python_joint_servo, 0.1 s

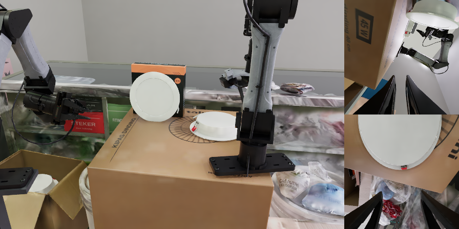R joints -21 85 59 -66 -3 -116, 224 -384 80, -1 6 -100, 100 9 0, 65. L joints -7 128 67 -78 74 28, 241 118 55, -32 -93 -18, 30 -28 91, 20. Camera -573 -47 375, 92 -11 -38, -12 -99 0
right.servo_j([-0.360, 1.483, 1.036, -1.159, -0.060, -2.024])
right.gripper.move(0.065)
left.servo_j([-0.122, 2.228, 1.161, -1.354, 1.299, 0.489])
left.gripper.move(0.020)

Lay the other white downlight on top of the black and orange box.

left.servo_j([-0.091, 2.447, 1.114, -1.484, 1.258, 1.222])
left.gripper.move(0.021)
